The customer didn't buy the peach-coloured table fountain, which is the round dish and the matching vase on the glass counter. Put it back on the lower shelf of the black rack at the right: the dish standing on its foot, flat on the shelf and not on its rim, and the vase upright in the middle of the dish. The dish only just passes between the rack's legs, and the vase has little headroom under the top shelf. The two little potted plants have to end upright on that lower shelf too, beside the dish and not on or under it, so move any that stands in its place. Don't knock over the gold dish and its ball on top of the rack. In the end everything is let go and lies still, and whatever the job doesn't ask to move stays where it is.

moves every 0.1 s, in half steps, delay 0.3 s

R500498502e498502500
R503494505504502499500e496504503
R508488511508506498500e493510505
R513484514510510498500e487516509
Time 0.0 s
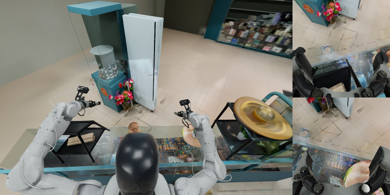C546 R574707414477555580596498529121e611720307 L399672408516558580598502479121e376650281

R518480517512512498500e482520514
R522476518514516497500e478524515
R530474518516520499500e476530515
R538472517518522500500e472534514
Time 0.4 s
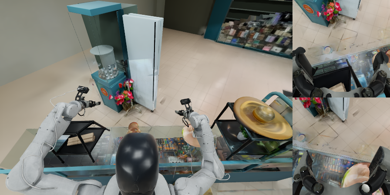C546 R577704417482551584597495523121e609722308 L399672408516558580598502479121e376650281

R549472513518526500500e468536515
R559472509519530502500e464538513
R569478500517534505500e462542512
R582486492518538507500e459544508
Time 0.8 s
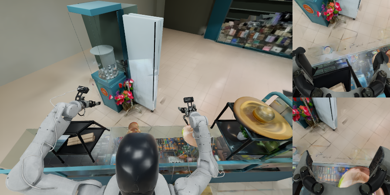C546 R586698421498540592599491506121e604728311 L399672408516558580598502479121e376650281

R592494481516540507500e456546505
R600506470514544507500e454546503
R605520456510546510500e451546500
R607534444508546511500e450544496
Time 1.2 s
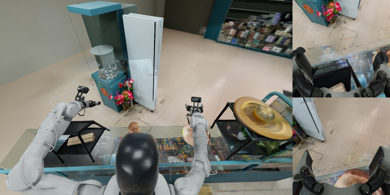C546 R603693420523528593597494478121e596736313 L399672408516558580598502479121e376650281

R609546433504548511500e451542491
R605556422502550510500e451540489
R596564411500550510500e451538487
R587572405496548511500e452534485
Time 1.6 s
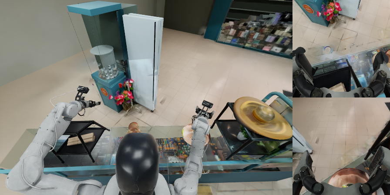C546 R626697410553523582584502445121e586745313 L399672408516558580598502479121e376650281

R578574401494544509500e454530485
R566574401491542508500e458528484
R554570403491538506500e462524483
R541562410491534506500e466520484
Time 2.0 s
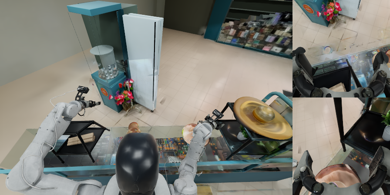C546 R647710391577528557558505419121e576753311 L399672408516558580598502479121e376650281

R533554420491530504500e471516487
R523542434493522504500e478512490
R515532452495516503500e484510491
R508518470496510501500e491504496
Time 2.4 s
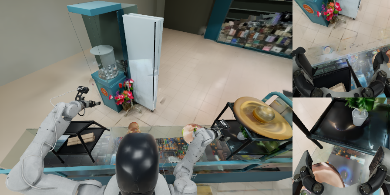C546 R658723371588534532534501406121e569757308 L399672408516558580598502479121e376650281

R502508489e496502499
hold
hold
hold
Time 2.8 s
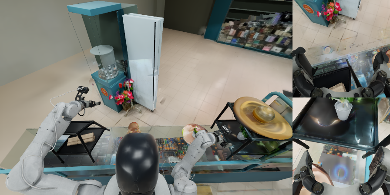C546 R660728363591536522524497403121e566759307 L399672408516558580598502479121e376650281

hold
R513502502500500500467
R525506505500498500467
R542508508500498500479
R551508508e507484523
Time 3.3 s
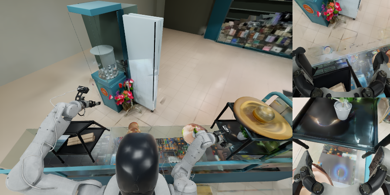C546 R660729363591536522524497403121e565759307 L399672408516558580598502479121e376650281

R553510510500498502500e507482525
R551512512
R555510509500498500500
R553510510
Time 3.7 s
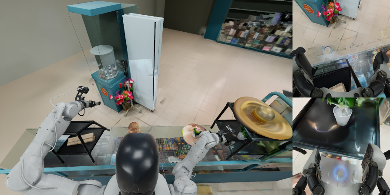C546 R669730365591536523526497403089e568757308 L399672408516558580598502479121e376650281

R553512510500498502500
R553508510500496502500
R553508510
R553510510
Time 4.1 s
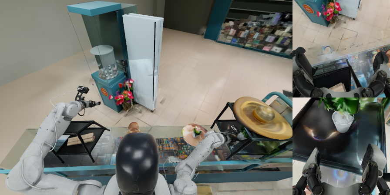C546 R679732367590536524527497404089e572755310 L399672408516558580598502479121e376650281

R553512512500498500500
R553512512
R532506508
R526506507
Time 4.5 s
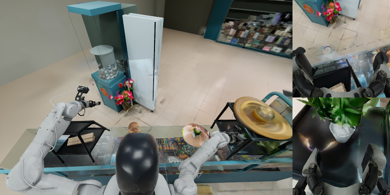C546 R691735369590536526529497404089e579750312 L399672408516558580598502479121e376650281

R531506510500498500500
R530508508
R519504504
R515502505
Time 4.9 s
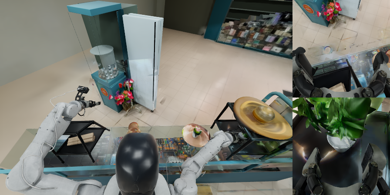C546 R698737371589536527530497405089e584747313 L399672408516558580598502479121e376650281

R516502507
R515502505
R513502505
R515502505
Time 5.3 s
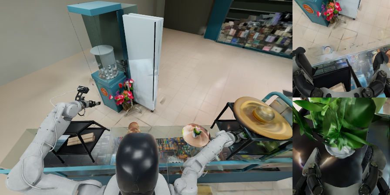C546 R702738372589536527530497405089e586745313 L399672408516558580598502479121e376650281

R515502505
R513502505
R507500505
hold
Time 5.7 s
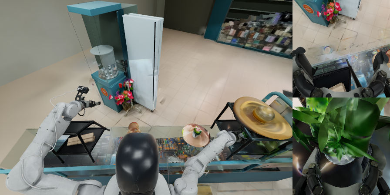C546 R705738373589536527530497405089e588743314 L399672408516558580598502479121e376650281

hold
hold
hold
hold
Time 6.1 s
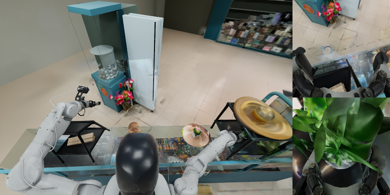C546 R707739373589536527530497405089e589742314 L399672408516558580598502479121e376650281

hold
R500500500500498500494
R500500500500498500494
R500500498500500500488
R500502498500500500488
R500502498500500500488
R500502498500500502488
R500502500500500500488
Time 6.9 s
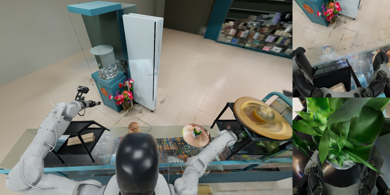C546 R707738374589536528531497405078e589742314 L399672408516558580598502479121e376650281

R500500500500500500488
R500500500500500500488
R500500500500500500488
R500500500500500500488
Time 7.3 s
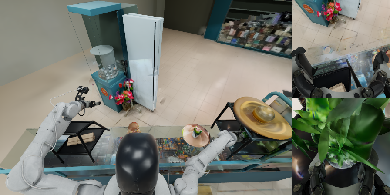C546 R707739374589536528531497405063e589742314 L399672408516558580598502479121e376650281

R500500500500500500494
R500500500500500500494
R500474510500496500494
R500450520500494502504
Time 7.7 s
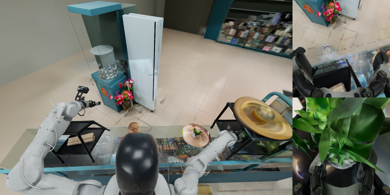C546 R707739374589536528531497405060e589742314 L399672408516558580598502479121e376650281

R504452538502488500500
R504470552504482499500
R502488559502482502500
R502486559502482500500
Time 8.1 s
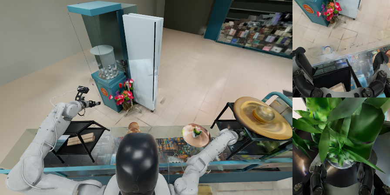C546 R706734377587537531534498406060e591739316 L399672408516558580598502479121e376650281

R502486559502482500500
R501488557502482502500
R501490557502482502500
R503492555502484502500
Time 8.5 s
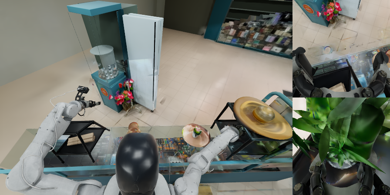C546 R707732389582537543547499412060e594733318 L399672408516558580598502479121e376650281

R503494534500490500500
R505502525500494500500
R506508527502494500500
R503512526502492502500
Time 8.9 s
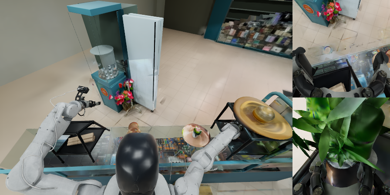C546 R707731400576538553557501418060e598725320 L399672408516558580598502479121e376650281

R504506518
R506504509
R505506507
R507508505
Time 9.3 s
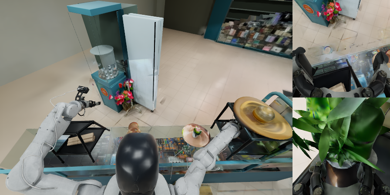C546 R707733405573538557561502421060e600720320 L399672408516558580598502479121e376650281

R507508505
R507508505500498498500
R505508505
R505502503
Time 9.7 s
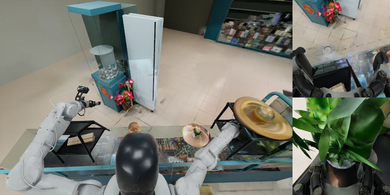C546 R708736406573538557561502421060e601717320 L399672408516558580598502479121e376650281

R502496502
R502494500
R502494498
R502496498
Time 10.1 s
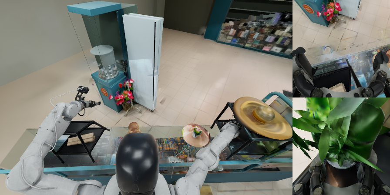C546 R709738407572538558562502422060e602715320 L399672408516558580598502479121e376650281

hold
hold
hold
R500500500500500500518
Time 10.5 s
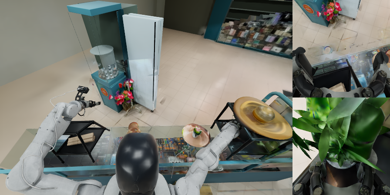C546 R709737407572538558562501421060e602715320 L399672408516558580598502479121e376650281

R500498500500500500518
R500500500500500500513
R500500500
hold
hold
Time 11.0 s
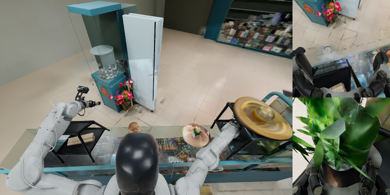C546 R709737407573538558562501421076e602715320 L399672408516558580598502479121e376650281

hold
R490498492
R480494484
R468492474
R461490467
R458490464
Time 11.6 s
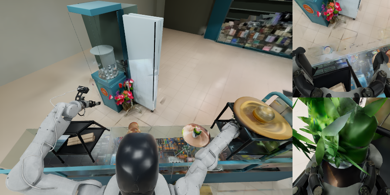C546 R708736406572538558562502421077e601719320 L399672408516558580598502479121e376650281

R456492462
R456494464
R456496464500498498500
R456498464
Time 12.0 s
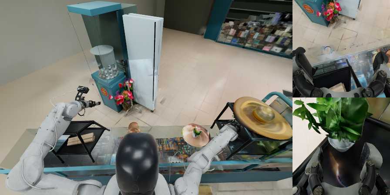C546 R699734400572538558562502421077e594733318 L399672408516558580598502479121e376650281

R456500464500498498500
R454500464500496498500
R454502464498496498500
R456502464497496496500
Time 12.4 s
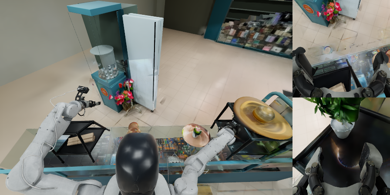C546 R690733392572538558563501422077e587743315 L399672408516558580598502479121e376650281

R454500464
R456502462
R454500464500496498500
R454502466
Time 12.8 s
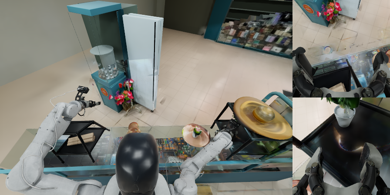C546 R681732386571537560565500424077e581750311 L399672408516558580598502479121e376650281

R454502464500496498500
R451504469500492498500
R451506471500490498500
R450508473498488498500
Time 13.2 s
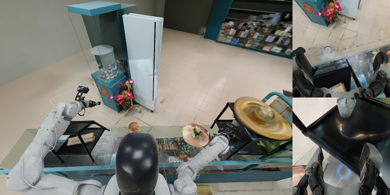C546 R671732379570537562567499425077e574756307 L399672408516558580598502479121e376650281

R448510476498486498500
R447510480500482500500
R447512482500480500500
R448514484500478498500
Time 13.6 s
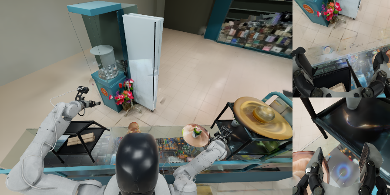C546 R660733374564536567573498432077e568761302 L399672408516558580598502479121e376650281

R446516486498478498500
R449518488498476500500
R447516490500474500500
R449518490498476500500
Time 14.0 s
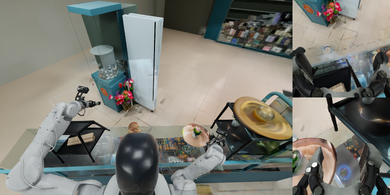C546 R648735371553536577583498444077e564764296 L399672408516558580598502479121e376650281

R447518490498476500500e509514443
R447516490500474498500e517514433
R449520490497474496500
R472512493498486498500
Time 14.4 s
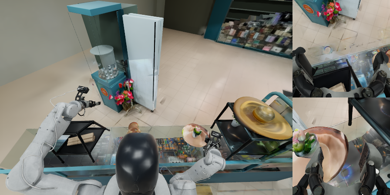C546 R636738370536536586592499461077e562766291 L399672408516558580598502479121e376650281

R476510493498488500500e522502449
R466510495498484500500e530502435
R468516492495484497500
R481510498498490498500
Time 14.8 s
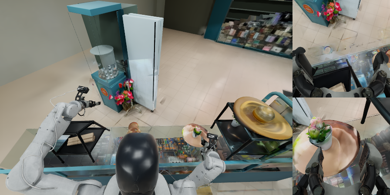C546 R627740370523535591597499476077e563768281 L399672408516558580598502479121e376650281

R485506497500492498500e522496459
R483504497500492500500e527494450
R483512495496492499500
R483508497498492498500
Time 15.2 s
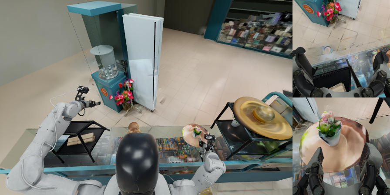C546 R622742369515536592599498485077e567768273 L399672408516558580598502479121e376650281

R484504499500492498500e516494468
R485504499500492500500e521492461
R485508497498492498500
R491506498
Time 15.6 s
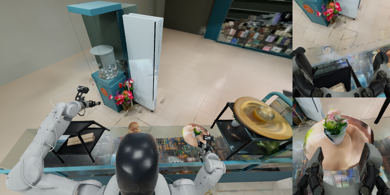C546 R619743369510536593600498491077e570768266 L399672408516558580598502479121e376650281

R496504499
Re507496486
Re508496488
hold
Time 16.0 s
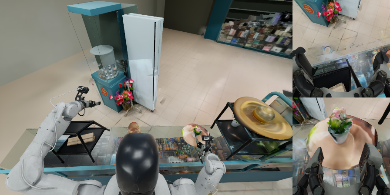C546 R617743368506536593600498494077e573766262 L399672408516558580598502479121e376650281

hold
hold
hold
R500508510500500500525
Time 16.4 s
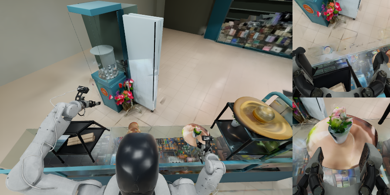C546 R617743368506536593600497494077e574766261 L399672408516558580598502479121e376650281

R502516518500500500525
R502526528500500502515
R501530535
R500532539
R500530541
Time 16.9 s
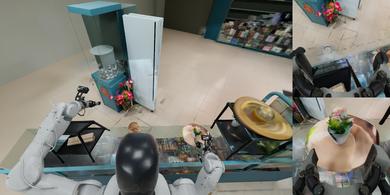C546 R617746371506536593600497494101e573766262 L399672408516558580598502479121e376650281

R500528543
R500526543
R501514526
R501512524
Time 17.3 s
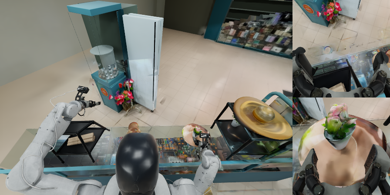C546 R617752378506536593600498494102e573767265 L399672408516558580598502479121e376650281

R502512528
R500512529
R501504516
R503504514
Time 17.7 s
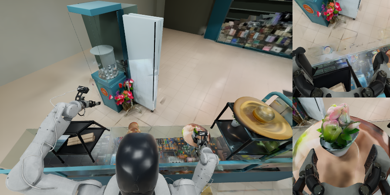C546 R617756385506536593600498494102e573767269 L399672408516558580598502479121e376650281

R503504516
R503504516
R503504516
R503504516
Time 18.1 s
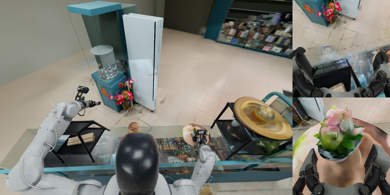C546 R617757388506536593600498495102e574767271 L399672408516558580598502479121e376650281

R503504516
R502502512
R501500506
hold
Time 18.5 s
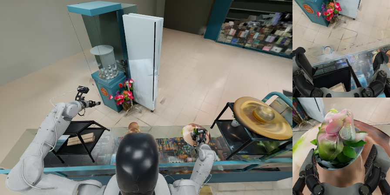C546 R617758391506536593600498495102e574767273 L399672408516558580598502479121e376650281

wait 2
R502500500500500500494
R502500500500500500494
R502500500500500500488
R502500500500500500488
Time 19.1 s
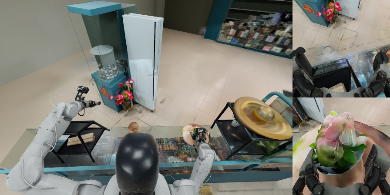C546 R617758392506536593600498495102e574767274 L399672408516558580598502479121e376650281

R500500500500500500488
R500500500500500500488
R500500500500500500488
R500500500500500500488
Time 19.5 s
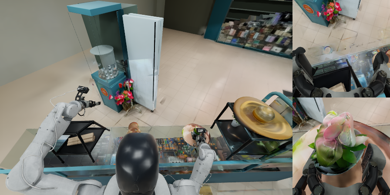C546 R617758392506536593600498495087e574766274 L399672408516558580598502479121e376650281

R500500500500500500488
R500500500500500500488
R500500500500500500494
R500500500500500500494
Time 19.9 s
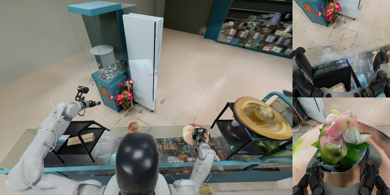C546 R617758392506536593600498495075e574766274 L399672408516558580598502479121e376650281

R506474499500502500494
R512448498500504500504
R540422496504512497500
R565416491504518497500
